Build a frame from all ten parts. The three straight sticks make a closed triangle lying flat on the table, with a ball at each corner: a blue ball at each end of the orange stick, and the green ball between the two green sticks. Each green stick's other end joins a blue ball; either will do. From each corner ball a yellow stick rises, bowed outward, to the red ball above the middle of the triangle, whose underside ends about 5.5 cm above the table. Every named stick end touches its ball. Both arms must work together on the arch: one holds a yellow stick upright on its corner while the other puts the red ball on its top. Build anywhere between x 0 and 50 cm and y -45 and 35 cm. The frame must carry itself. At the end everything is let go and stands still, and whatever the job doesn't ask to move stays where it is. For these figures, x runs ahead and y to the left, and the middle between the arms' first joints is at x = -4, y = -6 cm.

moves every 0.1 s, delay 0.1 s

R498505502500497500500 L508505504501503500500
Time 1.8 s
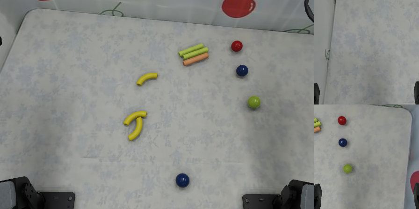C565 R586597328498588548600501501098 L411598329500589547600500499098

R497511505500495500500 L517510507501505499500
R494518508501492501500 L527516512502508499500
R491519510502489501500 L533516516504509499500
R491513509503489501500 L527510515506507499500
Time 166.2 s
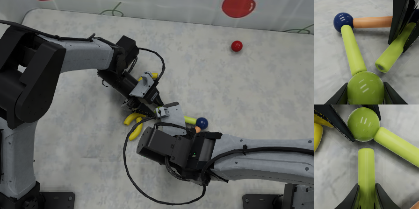C565 R506666303484584552595500530016 L501666320574547453446501416034

L501499498
L501499499
L501498499
hold
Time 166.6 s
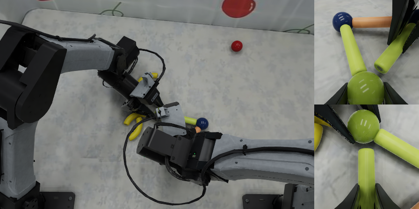C565 R506666303484584552595500530016 L501666319574547453446500416034

hold
hold
hold
L500498501
hold
L500498501
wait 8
L501498500
L502498500
L502498499
L503499498
L503499498
L502500498
L501501498
hold
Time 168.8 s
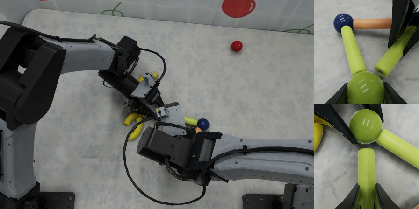C565 R506666303484584552595500530016 L502666319574548453446501416034

hold
hold
hold
hold
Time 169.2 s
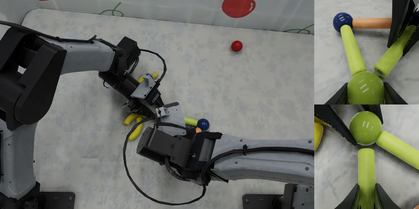C565 R506666303484584552595500530016 L502666319574548453446500416034

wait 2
L501500498
L502499496
L502500494
L503499493
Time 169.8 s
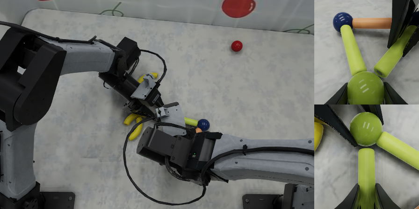C565 R506666303483584552595500530016 L502666318575548453447501415034

L502499494
L502499495
L501500496
L501500496
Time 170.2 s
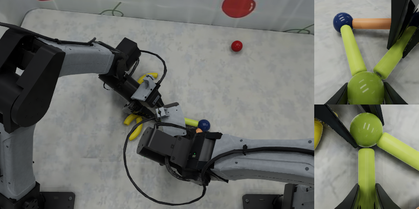C565 R506666303484584552595500530016 L502666318575548454447502415034

L501500496
L501500496
L501500496
L501500496
L501500496
L500500497
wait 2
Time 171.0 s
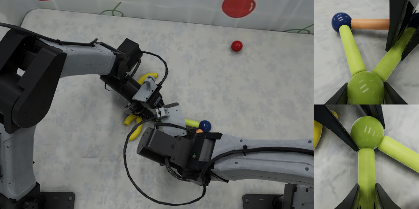C565 R506666303484584552595500530016 L503666317574548453446501416034

hold
hold
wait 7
L499499503
L498499506
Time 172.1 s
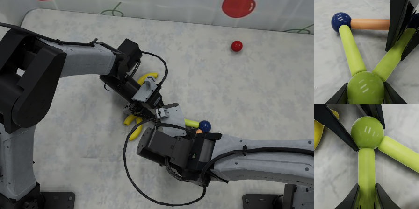C565 R506666303483584552595500531016 L502666317574548453446500416034

L498500507
L499501507
R502501500 L501502506
R503501499 L502503505
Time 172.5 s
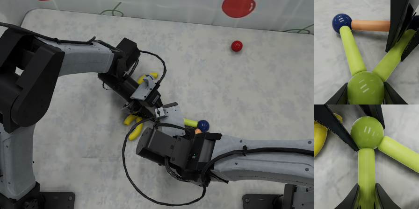C565 R505665303482583552595501531016 L501666317574548453447499415034

R503501499 L502503505
R503501499 L502503505
R503501499 L502503505
R503501498 L502503504
R502502498 L501504503
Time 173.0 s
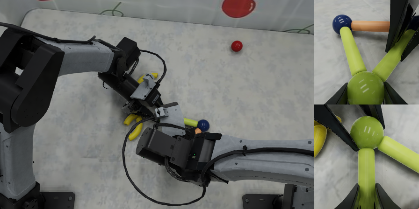C565 R505665303482583553595501530016 L502665318574547453446500416034

R502502497 L501504503
R502502497 L501504503
R501502498 L500504503
R501502498 L500504503
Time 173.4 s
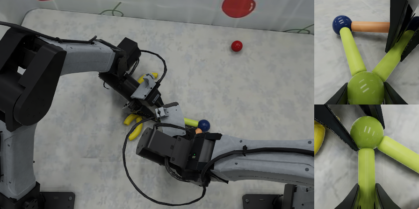C565 R505665303483583553595500530016 L502665317575546452446499416034

R500501498 L500503502
R500501498 L500503502
R499501498 L500503502
R499501498 L500503502
